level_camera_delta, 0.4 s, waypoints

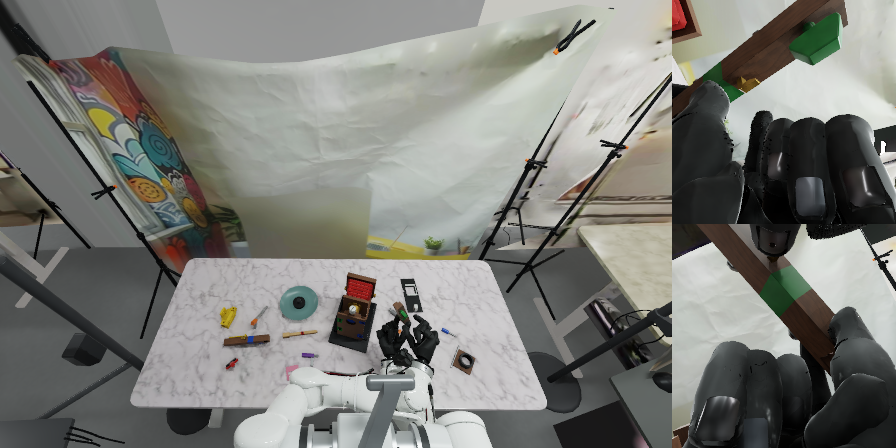R 260 1061 513, 76 -36 55, 56 -7 -82, 23, tips 20 -138 207, 31 -154 191, 12 -122 113, 25 -126 115, 25 -115 98. L 265 994 470, -46 31 83, 75 -36 55, 35, tips -18 144 192, -7 180 197, -9 130 109, -4 127 98, 8 126 85. Camera 1320, 0 73 69, 100 -1 0

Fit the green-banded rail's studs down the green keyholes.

R500500500500500500477t500500500i500500500r500500500l500500500 L484510529500500500503t500500500i500500500
